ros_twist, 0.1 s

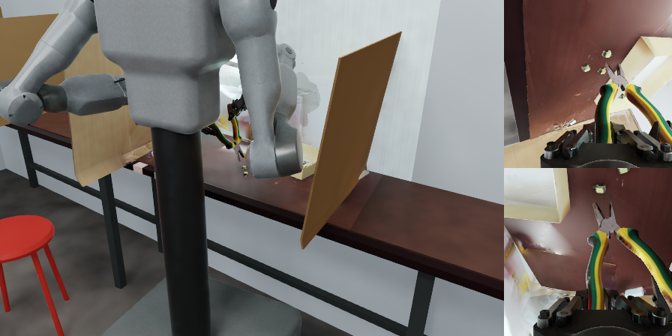R 320 22 184, 30 66 -69, -95 24 -19, 22. L 239 34 156, 37 -77 -52, 90 16 40, 21. Camera -869 -678 604, 81 43 -40, 47 -89 0

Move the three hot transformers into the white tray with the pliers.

right_twist: {linear: {x: 0.013, y: 0.003, z: -0.012}, angular: {x: -0.02, y: 0.09, z: -0.05}}
right_gripper: {position: 0.000}
left_twist: {linear: {x: -0.005, y: 0.004, z: -0.020}, angular: {x: -0.03, y: -0.12, z: 0.01}}
left_gripper: {position: 0.000}
